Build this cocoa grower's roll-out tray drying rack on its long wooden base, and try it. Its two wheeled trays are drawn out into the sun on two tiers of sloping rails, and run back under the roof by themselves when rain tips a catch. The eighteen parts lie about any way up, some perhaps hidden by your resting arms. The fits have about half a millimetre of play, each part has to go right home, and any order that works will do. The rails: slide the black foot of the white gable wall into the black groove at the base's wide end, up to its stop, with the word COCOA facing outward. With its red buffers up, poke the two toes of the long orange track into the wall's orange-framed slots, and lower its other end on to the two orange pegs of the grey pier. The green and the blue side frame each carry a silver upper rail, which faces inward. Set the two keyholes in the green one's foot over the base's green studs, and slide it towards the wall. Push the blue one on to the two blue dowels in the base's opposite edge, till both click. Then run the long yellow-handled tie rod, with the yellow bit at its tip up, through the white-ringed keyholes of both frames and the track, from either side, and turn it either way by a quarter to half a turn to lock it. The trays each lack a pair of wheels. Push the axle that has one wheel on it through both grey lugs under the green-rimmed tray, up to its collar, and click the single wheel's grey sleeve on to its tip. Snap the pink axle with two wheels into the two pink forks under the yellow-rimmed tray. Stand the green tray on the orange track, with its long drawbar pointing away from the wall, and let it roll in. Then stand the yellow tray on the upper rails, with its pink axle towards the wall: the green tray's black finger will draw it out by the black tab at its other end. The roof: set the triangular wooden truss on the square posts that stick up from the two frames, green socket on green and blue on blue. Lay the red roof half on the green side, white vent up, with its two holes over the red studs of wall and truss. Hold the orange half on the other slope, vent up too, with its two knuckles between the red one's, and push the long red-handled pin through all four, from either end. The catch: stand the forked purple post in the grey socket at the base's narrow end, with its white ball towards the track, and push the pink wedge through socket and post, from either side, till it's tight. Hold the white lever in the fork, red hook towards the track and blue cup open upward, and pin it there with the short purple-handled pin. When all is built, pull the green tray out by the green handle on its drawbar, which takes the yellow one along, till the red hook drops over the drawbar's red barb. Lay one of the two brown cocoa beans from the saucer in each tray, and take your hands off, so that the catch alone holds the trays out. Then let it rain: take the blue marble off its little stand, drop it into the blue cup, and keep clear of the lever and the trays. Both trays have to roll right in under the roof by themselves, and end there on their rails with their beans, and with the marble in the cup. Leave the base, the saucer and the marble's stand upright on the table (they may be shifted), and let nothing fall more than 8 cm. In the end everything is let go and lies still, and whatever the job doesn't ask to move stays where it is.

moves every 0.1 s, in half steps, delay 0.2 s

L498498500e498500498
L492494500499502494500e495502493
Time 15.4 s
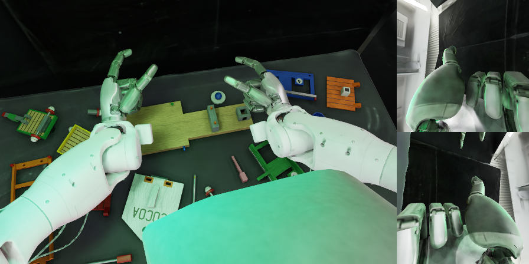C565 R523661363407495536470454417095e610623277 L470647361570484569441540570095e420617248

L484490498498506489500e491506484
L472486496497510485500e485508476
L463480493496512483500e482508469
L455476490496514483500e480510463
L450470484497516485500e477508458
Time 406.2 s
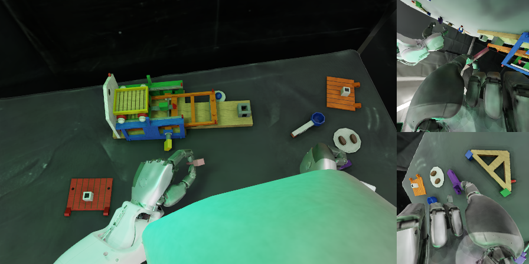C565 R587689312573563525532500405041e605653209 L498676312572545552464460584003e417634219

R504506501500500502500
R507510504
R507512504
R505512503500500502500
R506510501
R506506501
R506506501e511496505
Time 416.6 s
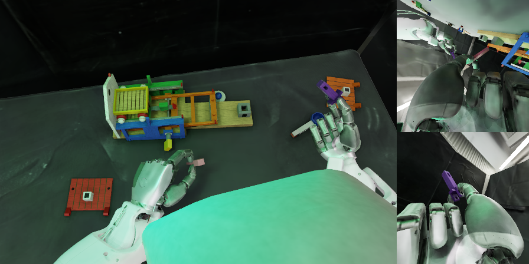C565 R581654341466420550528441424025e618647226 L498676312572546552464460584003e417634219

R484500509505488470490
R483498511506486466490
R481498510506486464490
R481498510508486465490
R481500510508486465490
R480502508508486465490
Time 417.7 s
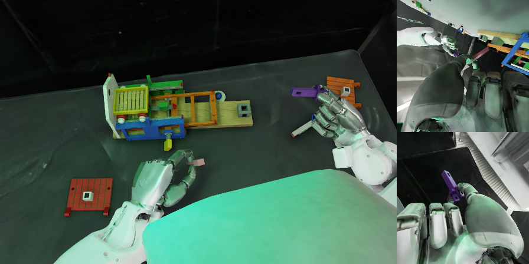C565 R571655346415455526509439421025e626638238 L498676312572546552464460584003e417634219

R479506510510486467490
R481506510510486467490
R480506508510486465490
R480504508510488465490
R479506510512488468490
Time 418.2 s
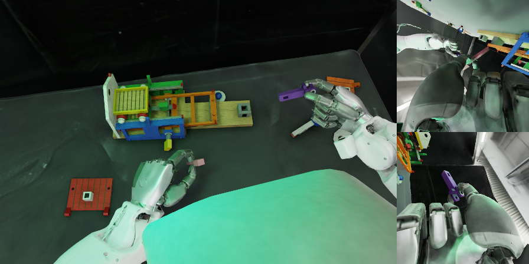C565 R566656348403480513501444417025e627634244 L498676312572546552464460584003e417634219

R477508509512488468490
R477508509512488468490
R479506510514488466490
R477508509514488466490
R477508509513488468490
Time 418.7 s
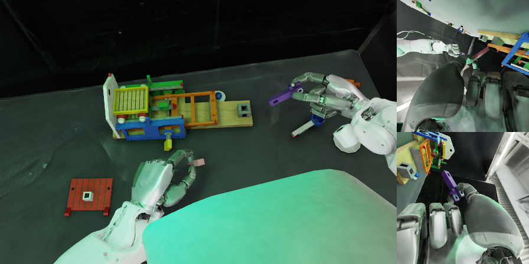C565 R559659351401514500494455411025e627631251 L498676312572546552464460584003e417634219

R477508511513488468490
R475510509516488467490
R473510508515488469490
R473510508515490469490
R483504504508494481490
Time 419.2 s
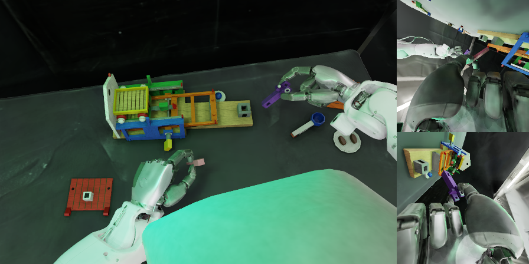C565 R554661353409541494492469405025e626629256 L498676312572546552464460584003e417634219

R484504507510494484490
R480510508514492475490
R482506506510494482490
R482506506510494484490
R478512507514494476490
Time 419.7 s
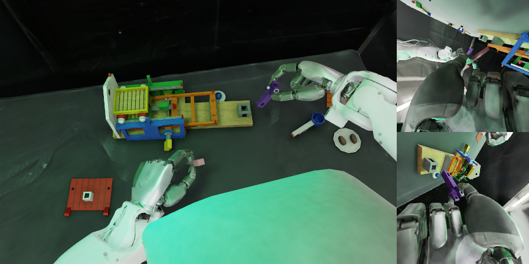C565 R549664354420560494493481402025e623628260 L498676312572546552464460584003e417634219

R480506506511494480490
R480506506510494482490
R478510507513494480490
R476510505512494482490
R487506503507496489490
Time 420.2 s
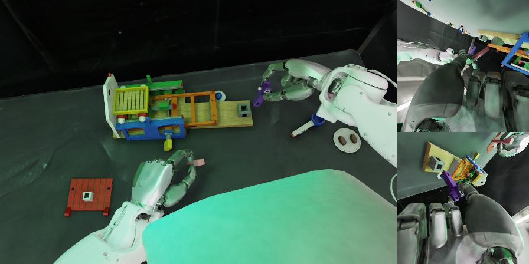C565 R544666356433574497496492400025e621628264 L498676312572546552464460584003e417634219

R489506504504498491490
R485508503505498489490
R483508502504496491490
R485508503504496491490
R487508501504496493490
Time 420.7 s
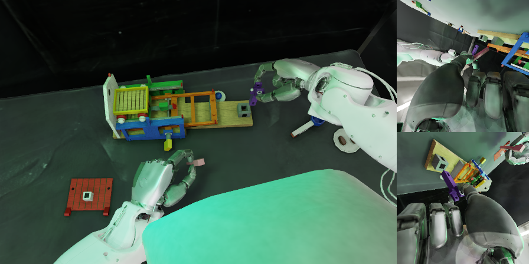C565 R540668357442582500498499400025e618628266 L498676312572546552464460584003e417634219

R487506501504498493490
R489506502504498493490
R492504500
R496506501
R496506501
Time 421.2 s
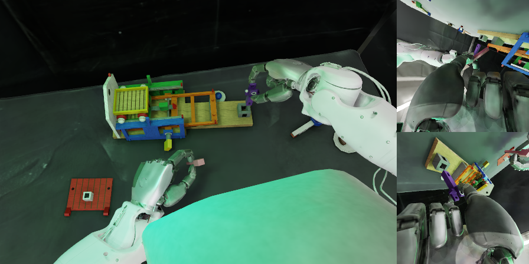C565 R537670358448585501501502400025e616628268 L498676312572546552464460584003e417634219

R496506499
R496506499
R496508499
R496508499
R496508499
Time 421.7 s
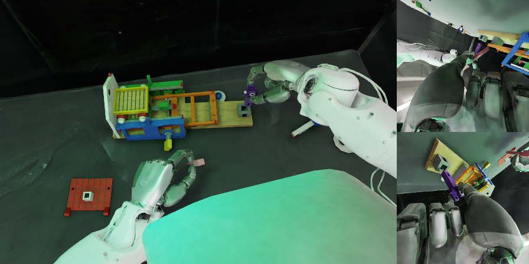C565 R537672358448586501501502400025e615629268 L498676312572546552464460584003e417634219

R496506499500498498490
R496506499
R496506501
R496506501
R496506499
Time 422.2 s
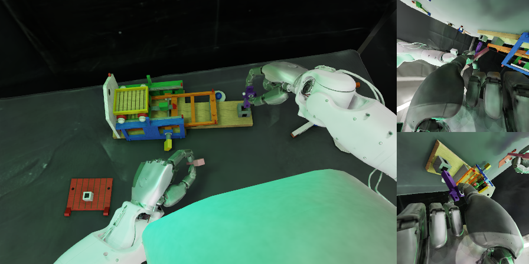C565 R536674358449586501501502400025e614629269 L498676312572546552464460584003e417634219

R498506500
hold
hold
hold
hold
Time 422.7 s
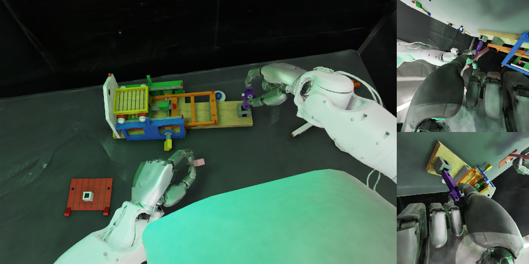C565 R536675358449586501501502400025e614630269 L498676312572546552464460584003e417634219

R497498497
R495496497498502502490
R498500498
R500506498
R500508500
R500504500
R500504500
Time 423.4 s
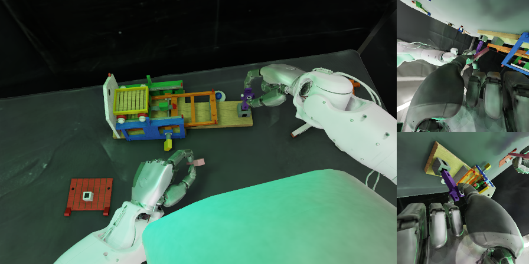C565 R535675357448586501501501400025e614630268 L498676312572546552464460584003e417634219

R500506500
R500508500
R500506500
R500504500
R500506500
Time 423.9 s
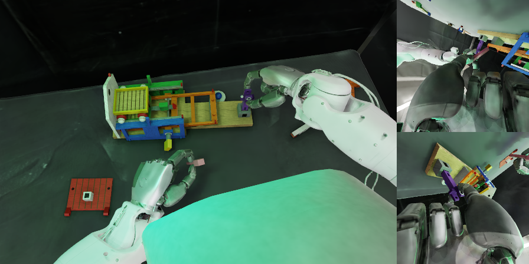C565 R536677358448586501501501400025e613630268 L498676312572546552464460584003e417634219

R500508500
R500504500
R498502500
hold
hold
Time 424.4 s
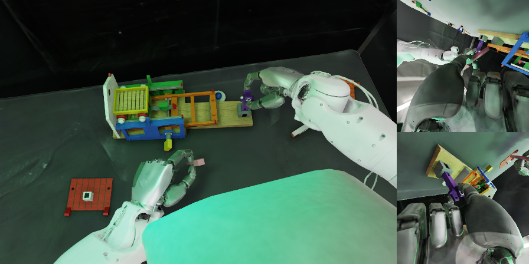C565 R536678358448586501501501400025e613631268 L498676312572546552464460584003e417634219

hold
R500504500
R500508500
R500508500
R500508500
R500508500
R500506500
R500506500
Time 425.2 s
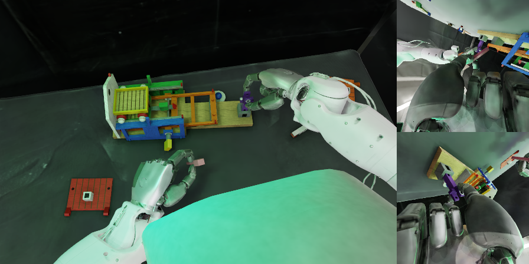C565 R535680358448586501500501400025e613631268 L498676312572546552464460584003e417634219

R500508500
R500506500
R498506500
R498506500
R500508500
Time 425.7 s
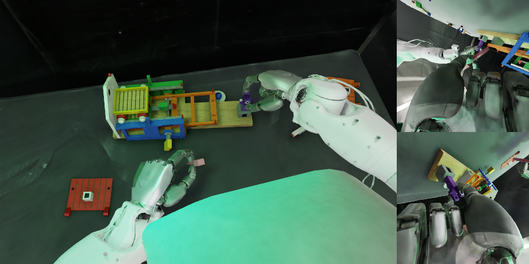C565 R535681358448586501500501400025e612632268 L498676312572546552464460584003e417634219

R500508500
R498506500
hold
hold
hold
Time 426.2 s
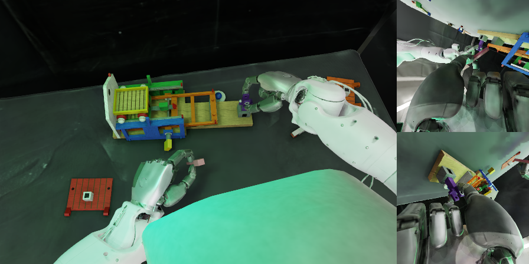C565 R535683358448585501501501400025e612632268 L498676312572546552464460584003e417634219

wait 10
R500504500500500500514
R500504500500500500507
hold
hold
hold
hold
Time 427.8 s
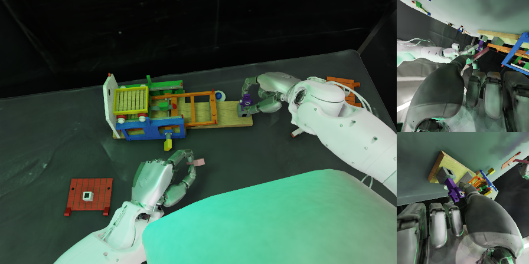C565 R535683358448585501501501400030e611632268 L498676312572546552464460584003e417634219

R504498501500500500507
R504496499500500500507
R502496498
hold
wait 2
R508498502
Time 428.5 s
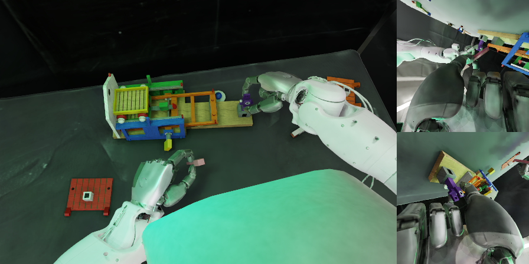C565 R535683358448585501501501400034e612632268 L498676312572546552464460584003e417634219

R514498503
R516496504
R514496503
R512496503
R510498502
R510498502
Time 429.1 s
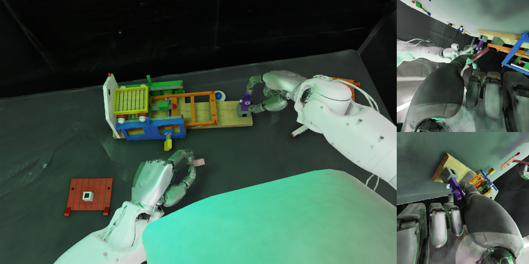C565 R539682358448585501501501400034e613631268 L498676312572546552464460584003e417634219

R510498502
R508498502
R506496501
R506496501
R505498503
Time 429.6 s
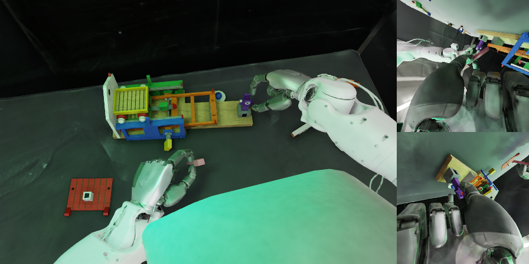C565 R541682359448586501500501400034e614631268 L498676312572546552464460584003e417634219

R507498504
R508498502
R508498502
R506498501
R506498501
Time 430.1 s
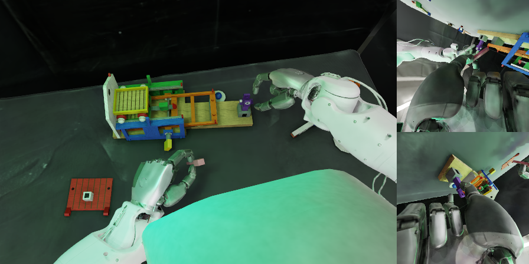C565 R543681359448585501501501400034e615630267 L498676312572546552464460584003e417634219

R506498501
R506498501
R502498500500500500495
R500498500500500500495
hold
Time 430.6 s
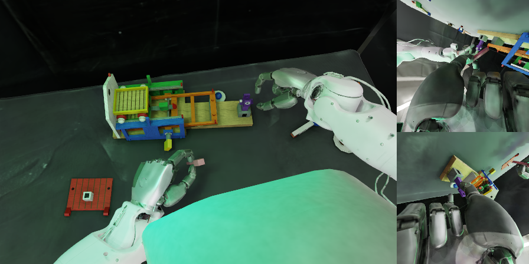C565 R544681359448586501501501400034e615630267 L498676312572546552464460584003e417634219

hold
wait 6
R501496496e505500497
R506484483506496501500e518498484
R510470465512492501500e536494467
R511458451515490499500e547488457
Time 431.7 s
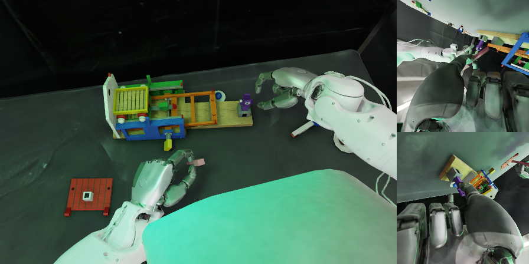C565 R544680359448585501501502400031e617629266 L498676312572546552464460584003e417634219

R510448441517488498500e552482452
R507444434519488498500e550476450
R500448436517488498500e545474457
R496458446513488497500e534476469
R498474465509492498500e521484480
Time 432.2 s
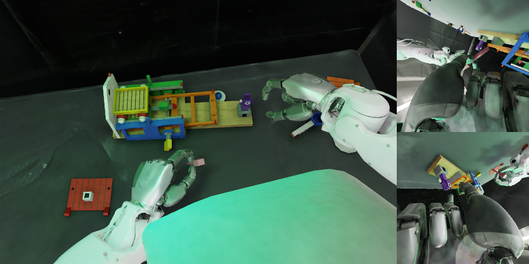C565 R546667344448585508512517402031e628626256 L498676312572546552464460584003e417634219

R501492486e508494492
hold
hold
hold
hold
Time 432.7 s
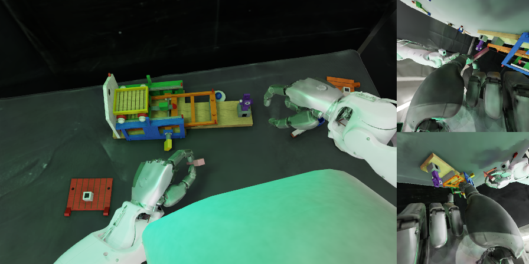C565 R545662338448585510516522404031e632623252 L498676312572546552464460584003e417634219

R481506492502498500500e495504503
R436516465508494502500e486516507
R383522430513488507500e477528511
R353514400515484514500e468534513
R352496386516484520500e466534515
R375482391513486524500e471528512
R423480425506490518500e480518508
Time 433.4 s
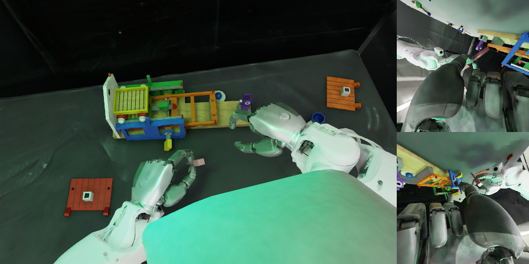C565 R520665321442580514523533408031e627628254 L498676312572546552464460584003e417634219

R470490470503496507500e491508502
R493498496
hold
hold
hold
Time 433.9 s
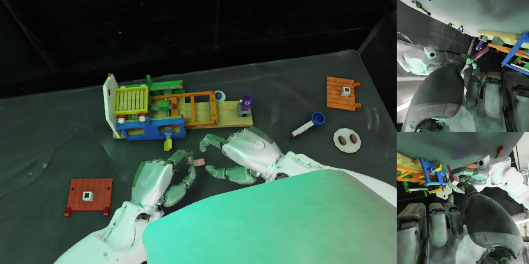C565 R507663309434573514525540411031e623632255 L498676312572546552464460584003e417634219

R498508500
R494514501
R492514500
R494512501498500502500
R494512501
R496508499
R496506499
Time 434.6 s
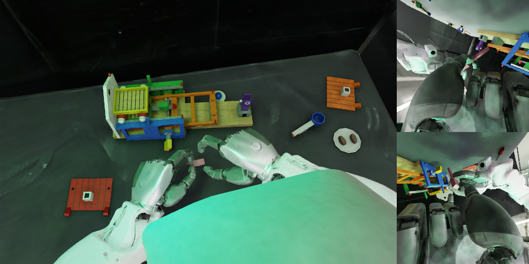C565 R505666310433573514524539411031e622633255 L498676312572546552464460584003e417634219

R496508499
R496508499
R496508499
R496506499
R496506499500498502500
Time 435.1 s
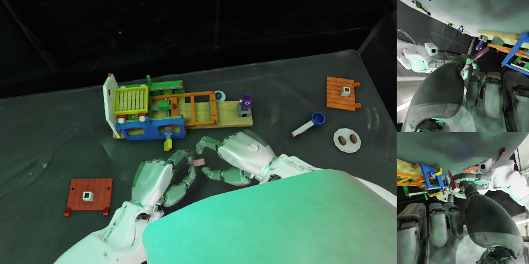C565 R505668310433573514524539411031e621634255 L498676312572546552464460584003e417634219

R496506501
R496508501
R496506499
R496506499
R498504500
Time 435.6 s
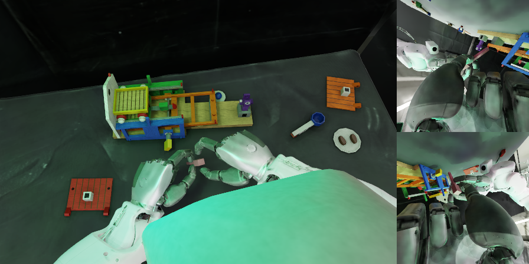C565 R504670310433573513524539411031e620635256 L498676312572546552464460584003e417634219

R496500499500500502485
R494500499500500502485
R492500498500500500495
R494500499
R496500499500500500485
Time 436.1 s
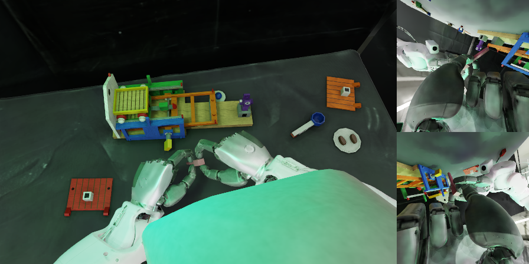C565 R503670310432572513524539411015e619636256 L498676312572546552464460584003e417634219

R498500500500500500485
R500500500500500500490
R500500500500500500491
R500500500500500500491
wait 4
L500500500500500500514
L500500500500500500508
hold
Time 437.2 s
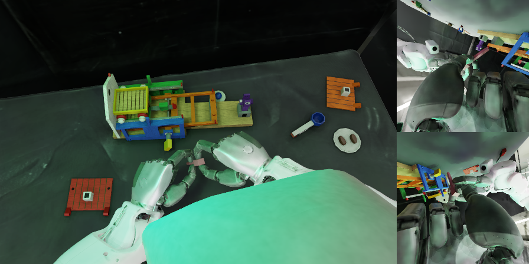C565 R502670310432572513524539411011e619636256 L498676312572546552464460584003e417634219

hold
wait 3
L498502500500500500508
L497502497500500500508
L495502497500500500505
Le505508487
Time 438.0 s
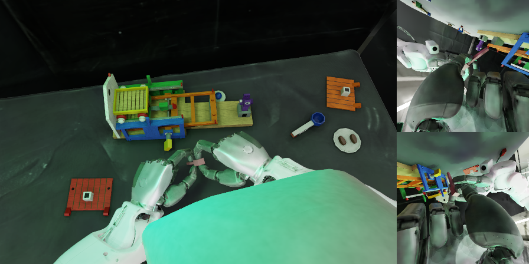C565 R502670310432572513524539411011e619636256 L498677312572546552465460584011e417634219

Le505508487
hold
hold
hold
hold
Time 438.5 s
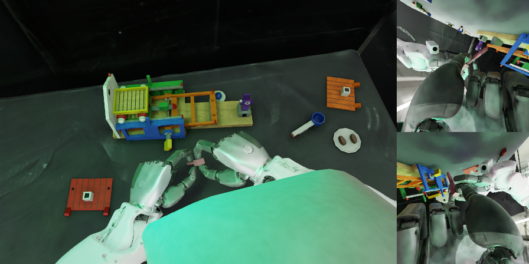C565 R502670310432572513524539411011e619636256 L497677311572546552465460585013e418635217

hold
L495492497
L487482493
L484480490
L484480490
L484480490e490492473
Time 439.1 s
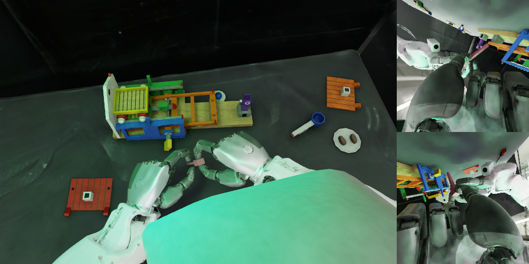C565 R502670310432572513524539411011e619636256 L496674310572545552465460584013e416633216

L482480490e491494469
L490490491
L491488494
L488482491
L484480490
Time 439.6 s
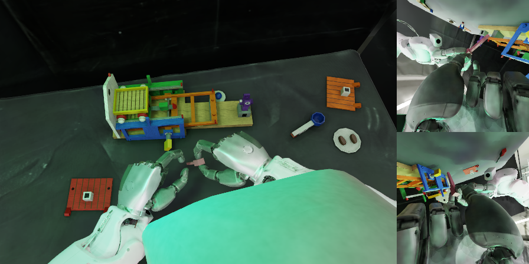C565 R502670310432572513524539411011e619636256 L492669308572545552465460584013e413631211

L484480490
L484478490e491488477
L486480491e493490476
L494492492500500500526
L496498499500500500526
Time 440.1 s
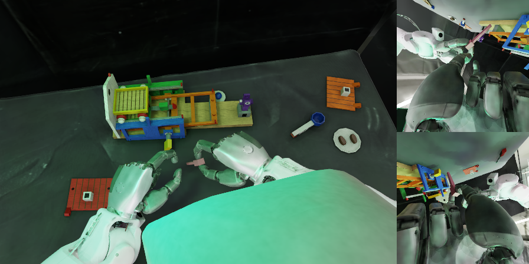C565 R502670310432572513524539411011e619636256 L488663305572545552465460584013e410627208

L498500500500500500514
hold
hold
hold
hold
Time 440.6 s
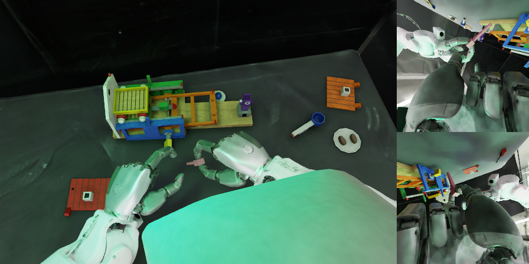C565 R502670310432572513524539411011e619636256 L488663305572545552465460584038e410626207

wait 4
L494500509496498499500e500498502
L472496531488492499500e497494505
L446492557478484499500e492488508
L426484573470480495500e489482514
L413472576467478492500e486478515
L410458572463478491500e486474515
L416444563462482487500e486472515
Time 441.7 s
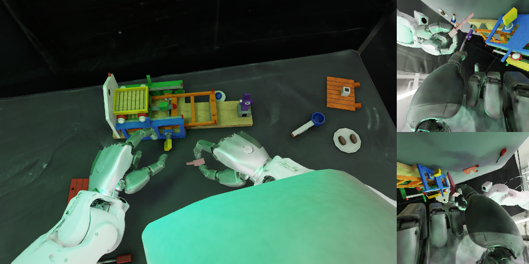C565 R502670310432572513524539411011e619636256 L475661318568553551453477585038e408623209

L427430549465486484500e486470515
L443424532469492485500e487470511
L457422517473498485500e490474510
L470426505478502487500e490478506
L482440500486502491500e493482505
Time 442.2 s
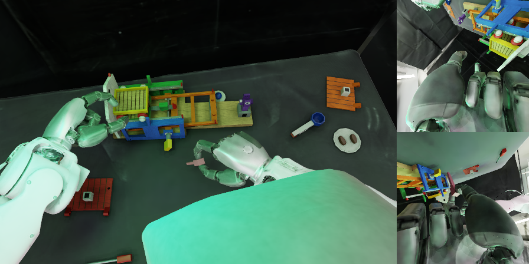C565 R502670310432572513524539411011e619636256 L455643331570560539443515581038e404616212

L492464498493502494500e495490503
L498486500e498496502
hold
hold
hold
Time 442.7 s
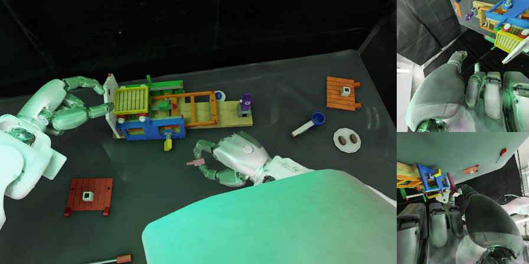C565 R502670310432572513524539411011e619636256 L453634331573559534445523580038e403613213

hold
L494504499497500497500e500500500
L477510495490504491500e498498498
L455512492484506482500e499498494
L440506486480508471500e500500492
L431494480482510461500e498500491
L426476475488510454500e498498489
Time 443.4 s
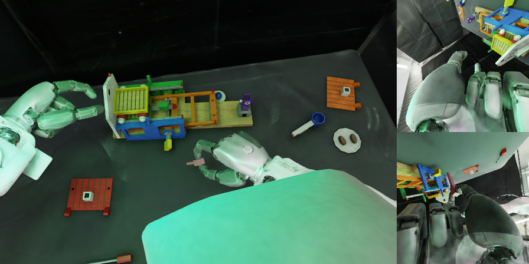C565 R502670310432572513524539411011e619636256 L446636329580553526451536579038e403612212

L424462472494508454500e498498489
L431454472502506457500e498498491
L442456476504504466500e499498494
L463472483503502478500e499500496
L487488493502502492500e500500498
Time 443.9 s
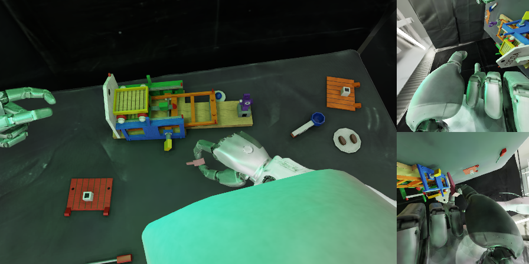C565 R502670310432572513524539411011e619636256 L428628322597519516476556579038e403612210

L498498500
hold
hold
hold
R504494491493500503491
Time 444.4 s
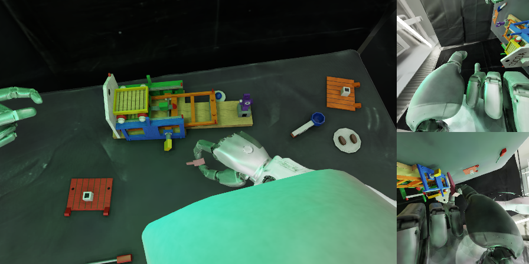C565 R502670310432572513524539411011e619636256 L425625321598513515480556580038e403612210

R508486481488500506491
R511486478486502507491
R508490483488502506491
R512492484482504508491
R514490483471506512491
R516492485466508513491
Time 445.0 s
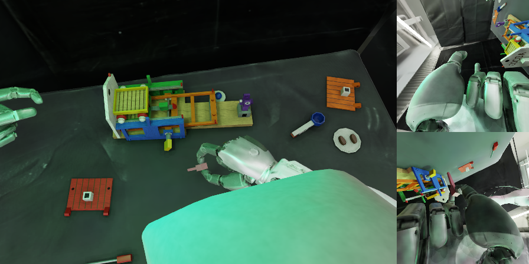C565 R504667305428569506521530407011e622635254 L425625321598513515480556580038e403612210

R515496487466508513491
R515498489466508515491
R514498491468508515491
R513498495468508513491
R513498495466510513491
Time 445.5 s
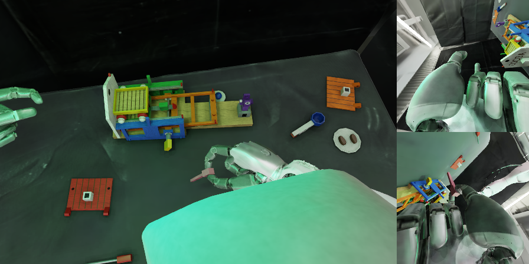C565 R508666302420559492512502401011e625633250 L425625321598513515480556580038e403612210

R513500495466510515491
R513502497468510515491
R513502499468510515491
R513502499468510515491
R513504499468510513491
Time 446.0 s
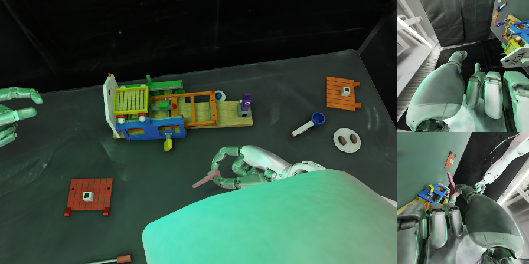C565 R511665301411543483505472404011e628632247 L425625321598513515480556580038e403612210

R511504496468510515491
R511504498468510515491
R512504501470510516491
R512504501470512516491
R511504498467512517491
